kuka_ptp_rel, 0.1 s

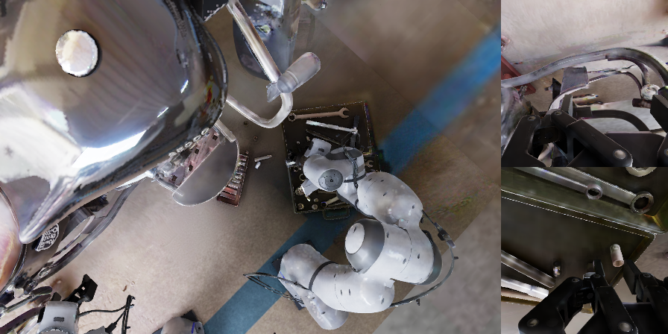R joints -90 21 42 -144 -127 185 80, 385 -465 31, 42 -4 -91, 8 100 0, 31. L joints 4 -62 8 -160 3 126 6, 348 323 367, 47 1 -88, -2 100 0, 89. Camera 314 -201 1399, 8 -6 -100, -50 -87 1

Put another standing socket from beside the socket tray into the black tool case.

R: PTP_REL {A1 -0.09, A2 -0.07, A3 0.06, A4 -0.04, A5 -0.03, A6 0.03, A7 0.02}
R: GRIP(30.7)
L: GRIP(88.6)
